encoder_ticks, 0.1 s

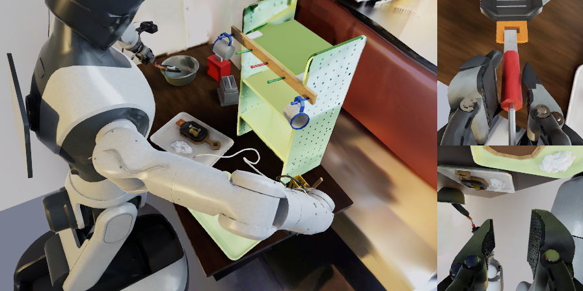R joints 28 -35 -69 -80 101 34 59, 334 -287 132, -19 73 -66, -93 -35 -12, 30. L joints -81 -58 129 -140 -70 7 22, 279 461 221, 46 25 -85, 50 -87 2, 15. Camera -40 -735 1077, 31 57 -76, 88 -47 0
2366,1653,1260,1140,3193,2440,2719,30,1122,1393,3512,458,1246,2126,2297,15

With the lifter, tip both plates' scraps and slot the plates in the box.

2366,1653,1260,1140,3193,2440,2719,30,1101,1359,3412,530,1114,2174,2124,0
